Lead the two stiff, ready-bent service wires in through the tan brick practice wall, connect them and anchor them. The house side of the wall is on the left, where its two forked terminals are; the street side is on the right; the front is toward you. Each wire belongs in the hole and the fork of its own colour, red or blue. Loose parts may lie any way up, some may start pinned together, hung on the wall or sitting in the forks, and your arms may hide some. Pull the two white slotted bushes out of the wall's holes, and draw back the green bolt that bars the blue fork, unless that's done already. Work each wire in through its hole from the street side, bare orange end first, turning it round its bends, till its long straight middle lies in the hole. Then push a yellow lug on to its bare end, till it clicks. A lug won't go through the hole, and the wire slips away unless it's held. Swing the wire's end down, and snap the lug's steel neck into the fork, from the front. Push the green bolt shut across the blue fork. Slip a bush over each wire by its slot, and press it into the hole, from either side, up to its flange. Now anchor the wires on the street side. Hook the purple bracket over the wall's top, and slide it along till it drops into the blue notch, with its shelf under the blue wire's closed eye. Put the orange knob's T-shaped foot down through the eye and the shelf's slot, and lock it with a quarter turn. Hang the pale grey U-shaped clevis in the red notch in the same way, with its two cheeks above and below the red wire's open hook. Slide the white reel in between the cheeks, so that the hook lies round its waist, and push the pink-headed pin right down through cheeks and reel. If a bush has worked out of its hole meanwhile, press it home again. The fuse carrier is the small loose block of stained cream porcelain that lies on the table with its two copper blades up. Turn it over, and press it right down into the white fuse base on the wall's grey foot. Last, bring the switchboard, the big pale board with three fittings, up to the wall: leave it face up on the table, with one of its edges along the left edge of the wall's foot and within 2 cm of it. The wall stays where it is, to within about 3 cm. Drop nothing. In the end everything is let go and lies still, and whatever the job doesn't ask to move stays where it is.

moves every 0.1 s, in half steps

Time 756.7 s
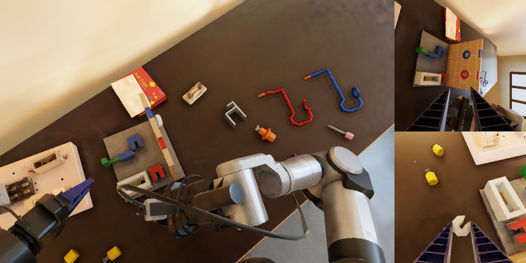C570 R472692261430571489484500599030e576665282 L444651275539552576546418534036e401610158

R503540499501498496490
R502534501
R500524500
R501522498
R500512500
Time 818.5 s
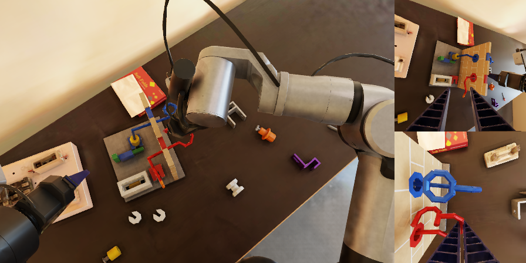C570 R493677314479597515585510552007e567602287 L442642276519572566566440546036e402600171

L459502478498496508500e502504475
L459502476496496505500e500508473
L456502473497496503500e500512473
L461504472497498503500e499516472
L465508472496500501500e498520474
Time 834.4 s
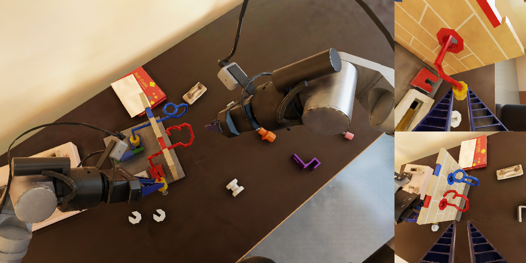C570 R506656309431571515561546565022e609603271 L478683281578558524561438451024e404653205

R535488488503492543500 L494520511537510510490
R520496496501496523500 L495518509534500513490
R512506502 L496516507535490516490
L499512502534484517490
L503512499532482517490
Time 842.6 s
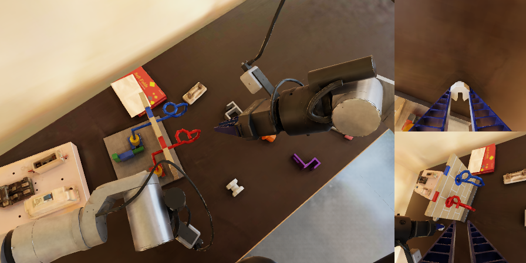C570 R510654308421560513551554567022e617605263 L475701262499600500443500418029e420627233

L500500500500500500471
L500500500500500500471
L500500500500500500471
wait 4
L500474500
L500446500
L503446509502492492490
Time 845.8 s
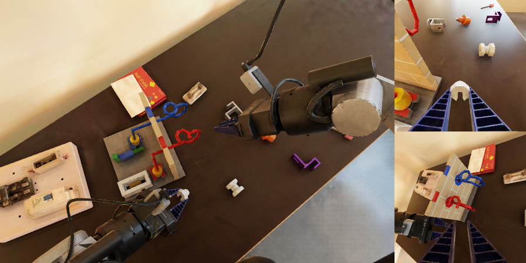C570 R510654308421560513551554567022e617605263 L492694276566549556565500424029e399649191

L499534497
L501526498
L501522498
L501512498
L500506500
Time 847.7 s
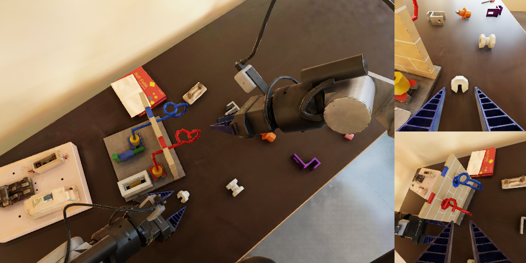C570 R507657312422561514549546574029e614606266 L488697272566551556565499424051e398647188

R468534546532480487500 L475476479492500512500
R466534546531480489500 L487474489488500519500
R468532546529482488500 L493478496481500525500
R471532543527482488500 L503476505478502529500
R473528538524484491500 L508478509475500532500
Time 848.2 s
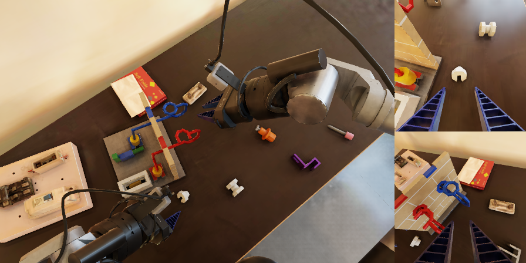C570 R499666324426565518538518591029e605608276 L485693269552573544566498425051e398638198

R479522531519488494500 L507478511475500532500
R484520524515490492500 L506482508475502532500
R491510514508494496500 L501488509488500519500
R497502503 L502494507
L497502501
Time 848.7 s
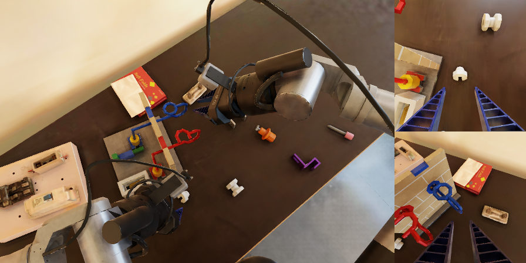C570 R497669328427566519533509594029e601610280 L486690271539586533566500424051e405633216

hold
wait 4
R486510504 L507516504497500501500
R473522506 L513530511497500503500
R472528508501500498500 L515534511
R476526509 L513532511499500504500
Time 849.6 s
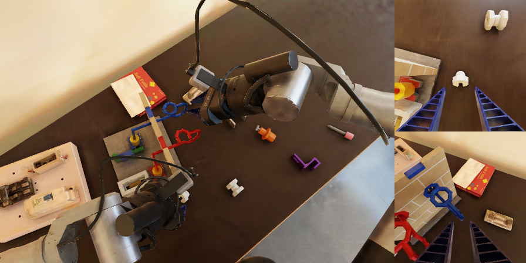C570 R492673329428566519532508594029e597611283 L489695273537587532565500424051e408636220

R477522507 L514532509
R479520508 L511530510
R490514505 L506518506
R499506502 L502506501
hold
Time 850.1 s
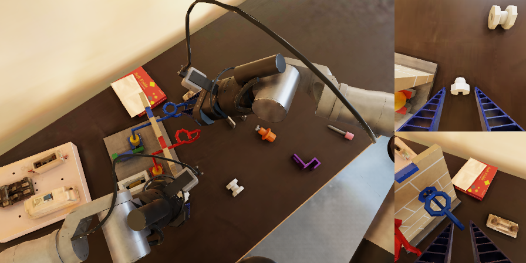C570 R488676330428566519532508594029e593612285 L490700275536588532565501424051e410639222

hold
R501502503500502500471 L500500500499500497460
R501502503500502500471 L500500500499500497460
R500500500500500500485 L497498501500500500463
R499498497500500500494 L497498501502500501471
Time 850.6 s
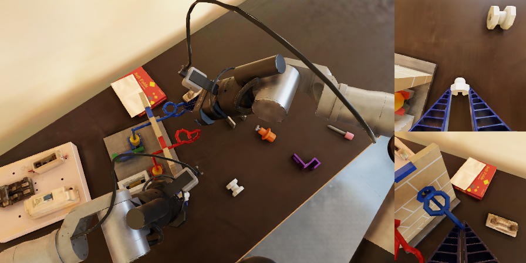C570 R489677330428566520533508594007e593613285 L491700274537587531565500424029e410639222

R499498497500500500494 L497498501502500501471
R500498500500500500494 L498498499500500500471
hold
hold
hold
L497498503
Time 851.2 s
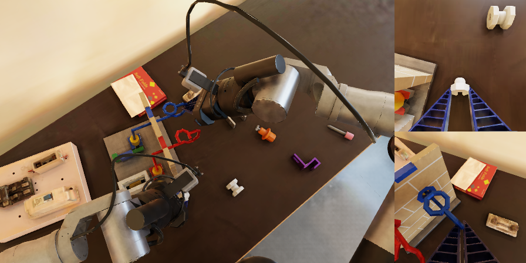C570 R489676330428566520533508594007e593612285 L491700274537587531565500424029e410638222

hold
hold
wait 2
R497492497504500495494 L500478500
R492484493508500488494 L502456501
R489480490509500486494 L503448505
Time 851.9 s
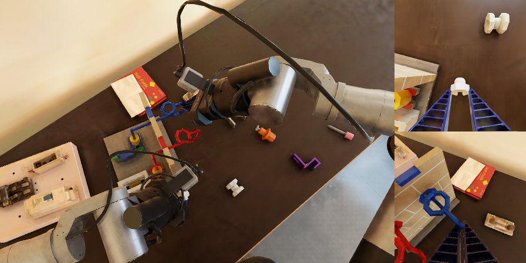C570 R488674330432570522534503594007e592610285 L491694274537588531565499424029e410636222

R490482491506500487494 L501454503
R494490494504500493494 L499474502
R497498497 L499492502
R499502497
hold
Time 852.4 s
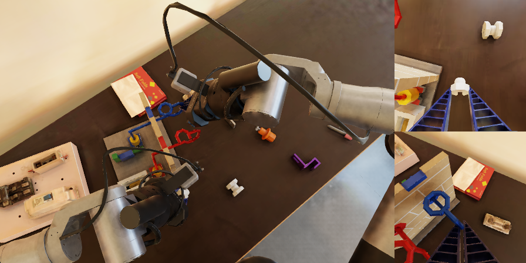C570 R487672329435572524535499594007e589607285 L491690275537587532565500424029e410632223

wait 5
L502484482494498504490e504484508
L503452446486498512490e515454518
L505442441487500513490e517448518
L504468474498502508490e510474509
L504492495
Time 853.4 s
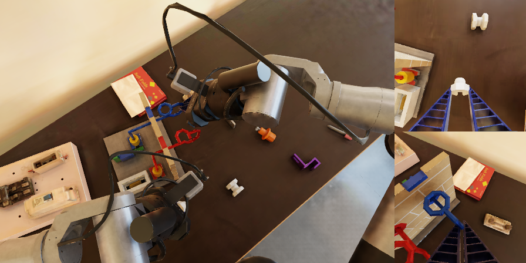C570 R487672329435572524535499594007e589607285 L490682265529592525567499425029e412625225

hold
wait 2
L494500506503496499490e494498492
L471500524508480496490e478484472
L438502541513460492490e460468443
L412498549519448487490e451458419
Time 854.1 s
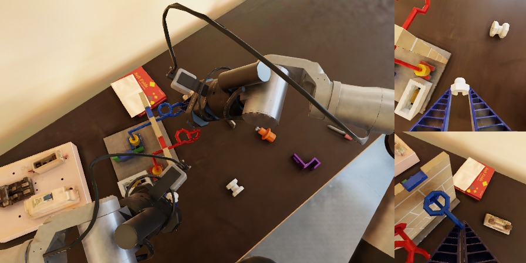C570 R487672329435572524535499594007e589607285 L482681272528588538581500441029e407621217

L397490546520442483490e450452400
L393484533521444480490e458452390
L397478519520450477490e470458385
L415478504516458478490e481468395
L435480498512468481490e491478417
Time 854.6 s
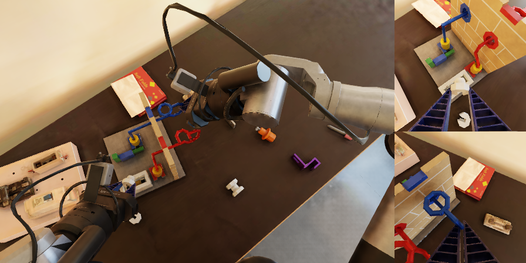C570 R487672329435572524535499594007e589607285 L457675279520574564598488483029e399610191

L464490495508482488490e498488449
L487498496503492497490e500494481
hold
hold
hold
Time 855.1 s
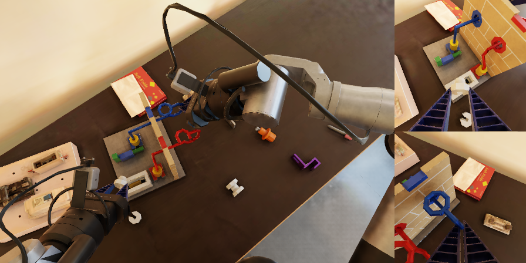C570 R487672329435572524535499594007e589607285 L454675279518572567598486489029e398609186

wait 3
L500498506502504501490e500500500
L505494523508510501490e500502506
L510486545516518503490e499504515
L514482561523526507490e501504523
L515478572530532512490e501506528
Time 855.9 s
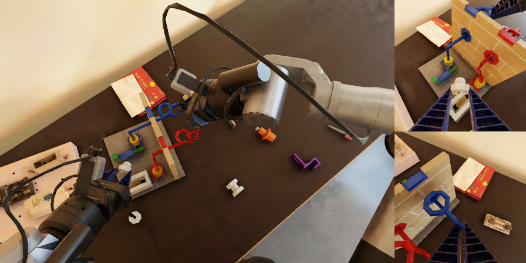C570 R487672329435572524535499594007e589607285 L457671289527562573595493470029e398610189

L515480576534538517490e502506532
L514480574539542523490e505506535
L513484569541544528490e505506535
L514490561541544530490e507506538
L514496549539544534490e509504537
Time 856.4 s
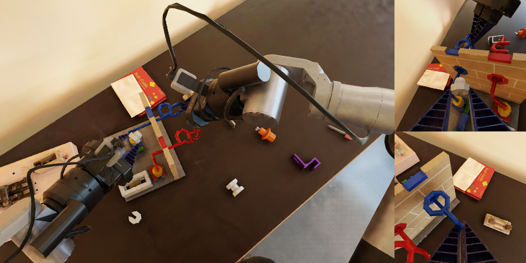C570 R487672329435572524535499594007e589607285 L463667306547543577571533438029e400611198

L512502535539544536490e510504533
L511508525536542533490e509504530
L508514515532536529490e508506526
L508514507526530525490e506506521
L506512502517522518490e506502514
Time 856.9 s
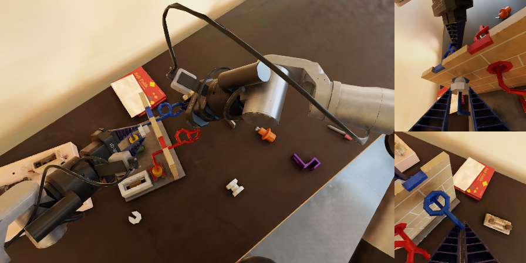C570 R487672329435572524535499594007e589607285 L466669310562536570534567435029e402612205

L502506501511514512490e503500509
L498504499504504506490e501500503
hold
hold
hold
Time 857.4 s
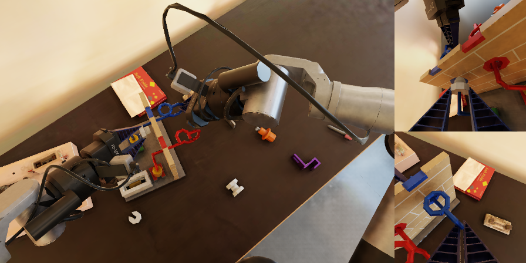C570 R487672329435572524535499594007e589607285 L466670310563536568529571436029e403612206

hold
L498504508501502496490
L498508514500504494490
L496516520
L495520522
L496522520
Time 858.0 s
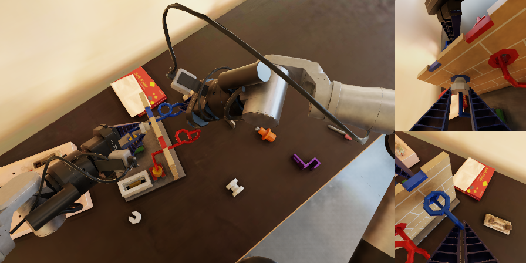C570 R487672329435572524535499594007e589607285 L466673314565534567530570435029e404615210

L498520518e500526513
L498512512e498522506
L503506509
L512500508
L513498506
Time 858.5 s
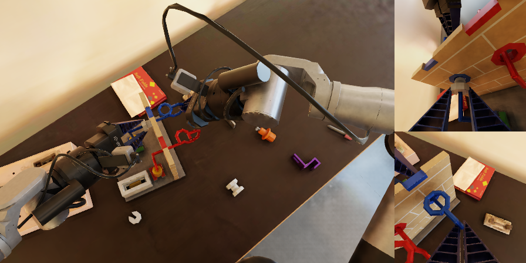C570 R487672329435572524534499594007e589607285 L466675317565535567530570435029e404618212

L509498505
L511500506
L513500506
L511500504
L510500503
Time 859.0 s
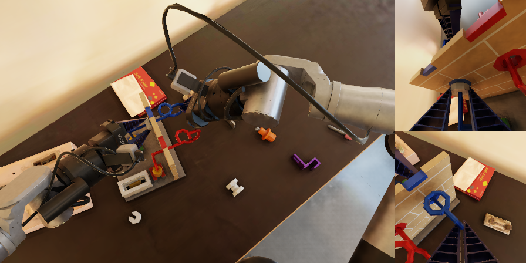C570 R487672329435572524534499594007e589607285 L468675318565535568530570435029e405618213

L508500502
L504500501
hold
hold
R500500500500500500516 L502500501500500500514
R500500500500500500516 L502500501500500500507
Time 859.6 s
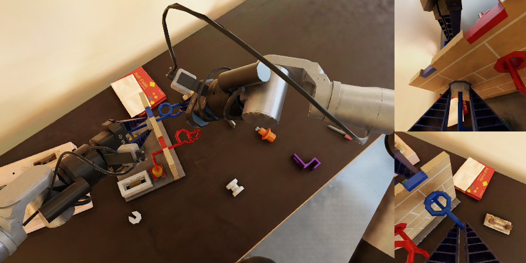C570 R487672329435572524534499594015e589607285 L469675318565535568530570435034e405619213

R500500500500500500512
hold
hold
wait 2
R519480494 L481488479
R538460487 L461478458
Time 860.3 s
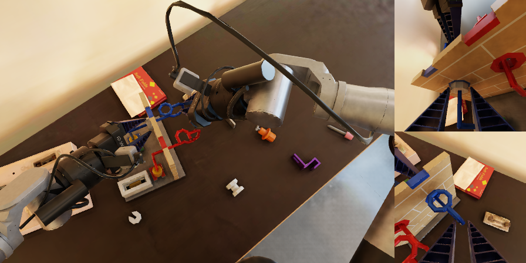C570 R490670328435572524535500594021e592606283 L467673315566534567530570435036e404617210

R550458483499500502500 L449462437
R555468478496500505500 L456450423
R561488474493500508500 L461438412
R565504468492498512500 L463432406
R545518453493498508500 L474444424e494482403
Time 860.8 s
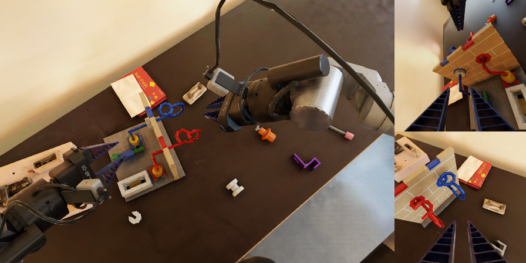C570 R504664321429568521534507594021e607606274 L456659294565535567530570435036e400606188

R523524442492500504500 L481460448e494500427
R506526437493496502500 L492478474
R501526446494498500500 L496492492
R500518468
R502508488 L498498499
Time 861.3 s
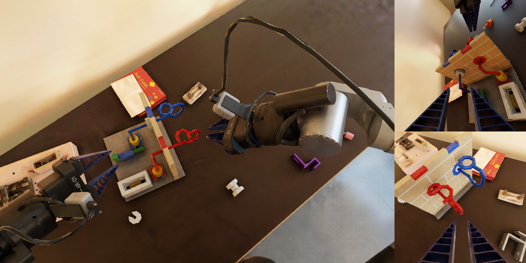C570 R505668310428567517533511594021e612606269 L455655289565535567530570435036e399606180

R503504499
R503504499
R503504499 L496498501
R503504499 L496498501
R503504499 L496498501
R503504499
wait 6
L503502499e500500500
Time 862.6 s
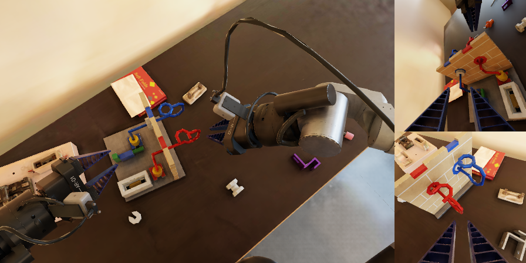C570 R505669310428567517533511594021e612606269 L454655290565534567530570435036e399605180

L512504495498502499500e501500503
L524506491494508498500e501498509
L537508485490512497500e501496515
L546510481490514497500e502496520
L555514474486516498500e503496522
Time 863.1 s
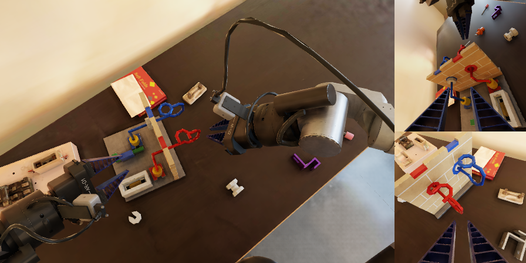C570 R505669310428567517533511594021e612606269 L462657286571538559526564428036e400605183

L560520465482520498500e504494527
L564520460479522500500e507492532
L563528453475522500500e507492536
L562534446473524504500e509492537
L558540439470524507500e510492539
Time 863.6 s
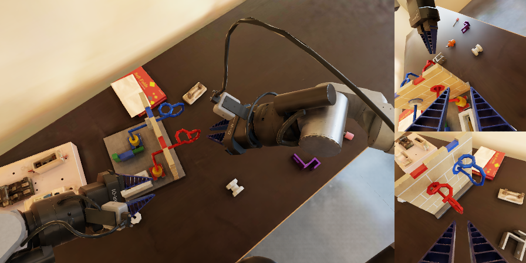C570 R505669310428567517533511594021e612606269 L477665273580550534510545411036e401603191

L551540434467524510500e512490540
L542542429466522514500e516490543
L532546428465520518500e518488542
L520550425463520522500e519488544
L505552426465518529500e522488543
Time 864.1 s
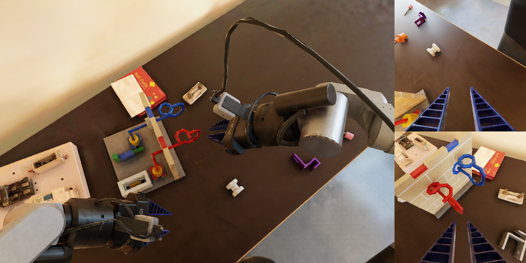C570 R505669310428567517533511594021e612606269 L484678254573569500488512401036e406600202

L491552432466514535500e524488542
L481548437469510538500e526488542
L469544446472508541500e529486541
L459540451475506544500e531486540
L449536462480504548500e532488538
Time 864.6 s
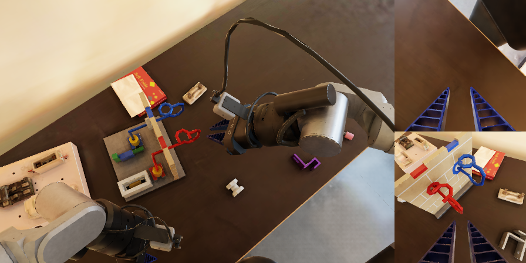C570 R505669310428567517533511594021e612606269 L475690240540588474485479403036e413597212

L442532471486502550500e533488536
L439524482490500549500e533488534
L437516492495498549500e534488532
L436510502501496549500e532490529
L437504511505496548500e533490528
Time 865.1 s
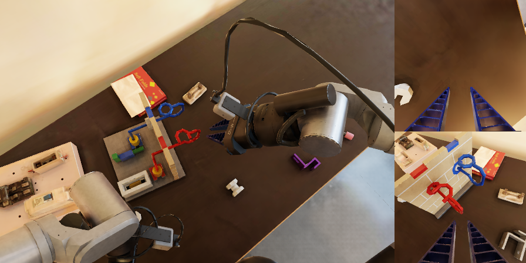C570 R505669310428567517533511594021e612606269 L457696237497596471502471404036e421594221

L444496518509496545500e534492526
L450492524512496540500e532492523
L456490526514496536500e529492520
L460486525514496534500e530494518
L466486527515496530500e526496517
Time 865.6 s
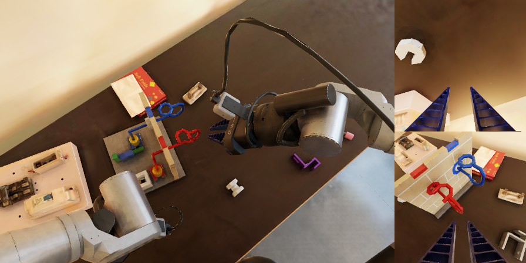C570 R505669310428567517533511594021e612606269 L444693244465592481517487402036e429592226

L475486526515498524500e523496514
L482486522513500519500e520496511
L486488518510500516500e516498509
L491492514507500511500e512500508
L497494510504500506500e507500504
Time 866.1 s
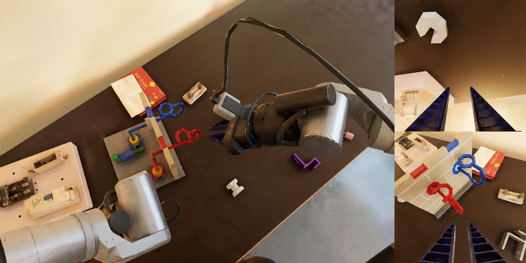C570 R505669310428567517533511594021e612606269 L439690249451587489520499402036e433592229

L501498504e504500501
hold
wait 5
L513504517e510506509
L540514551504502495500e528520530
L561524572505502491500e539532542
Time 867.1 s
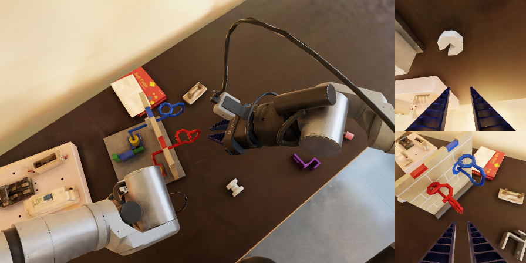C570 R505669310428567517533511594021e612606269 L445691257453588492518501402036e437594232

L554522560502500492500e533530536
L526512525e516516516
L503502503
hold
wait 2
L507496498501500496500e495498496
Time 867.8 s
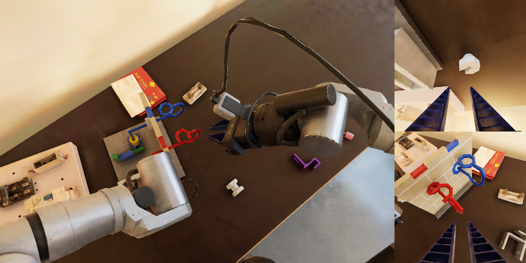C570 R505669310428567517533511594021e612606269 L450693262455589493519501402036e440597236

L521488500503502490500e488494492
L527486502506502489500e488494492
L516492503504502495500e493498496
L504498501
hold
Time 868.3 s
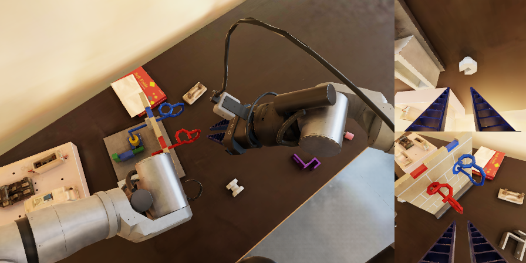C570 R505669310428567517533511594021e612606269 L453691263459591496517503402036e438596234

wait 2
L513478523506502489500e486496491
L535432572517508472500e463484471
L536414583523508469500e461482466
L519452544514504483500e481490481
L506488508
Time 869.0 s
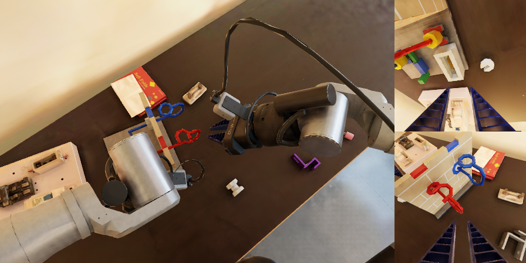C570 R505669310428567517533511594021e612606269 L459679275475596508514511402036e432594229

hold
hold
hold
L499514483494526492516
L501528465488552486516
L500538448483570480508
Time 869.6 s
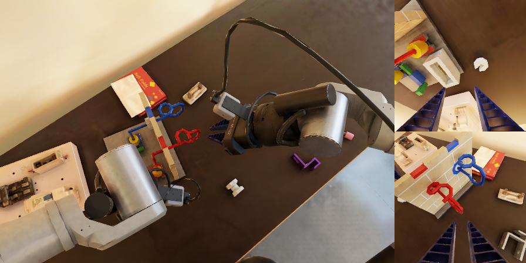C570 R505669310428567517533511594021e612606269 L459683270484598507486505401051e425595225

L503544440481582475500
L500538448483564480500
L503530459486548485500
L502514480494526492500
L500504494
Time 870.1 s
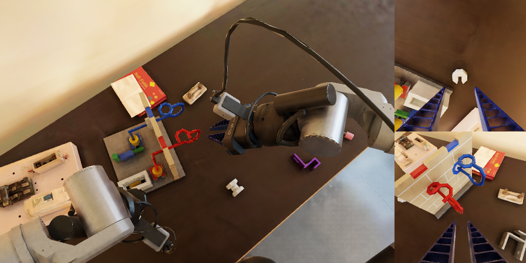C570 R505669310428567517533511594021e612606269 L459690260499600500445500417051e414601218

hold
hold
hold
L502518501
L502534501
L502542494
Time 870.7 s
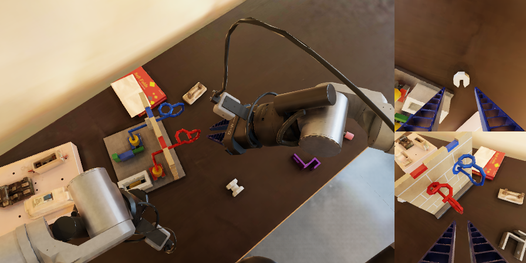C570 R505669310428567517533511594021e612606269 L459694261500600501445501417051e414603219

L500540494
L499536496
L501532496
L501520496
L499508496
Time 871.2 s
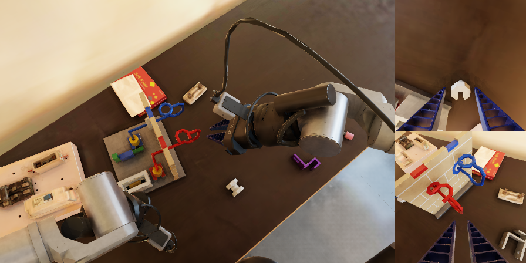C570 R505669310428567517533511594021e612606269 L459701260500600501445500417051e414606221

hold
hold
L501502498498500499460
L501502498498500499460
L500502500500500500463
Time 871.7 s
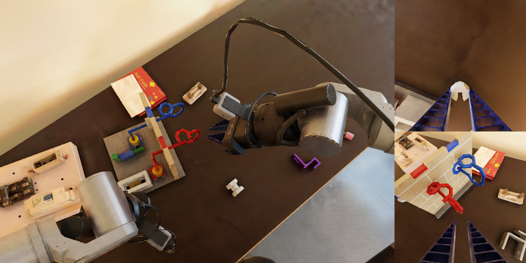C570 R505669310428567517533511594021e612606269 L459701260500600500445500417030e414606221

L500502500500502500471
L500502500500500500471
L501500498500500500471
L501500498
L501502498
L500502500
L498500499
L498474499
L500448500
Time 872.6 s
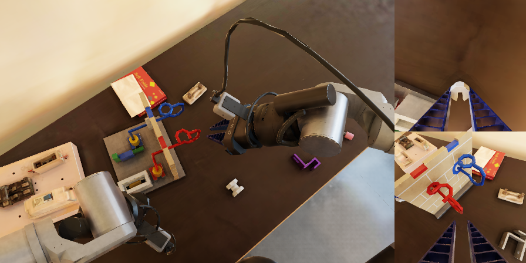C570 R505669310428567517533511594021e612606269 L459698259500600499444500417030e413605219

L504446506502492492490
L505460504502484486490
L510480503502468469490
L518494504502454454490
L515500501503448453490
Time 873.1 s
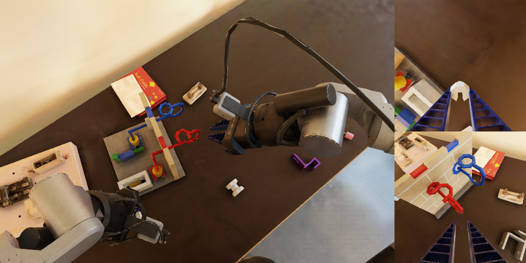C570 R505669310428567517533511594021e612606269 L463691260526596505471513405030e406606207

L517500499503448453490
L518500497501450450490
L516500497501450450490
L516500497501448452490
L516502497499448451490
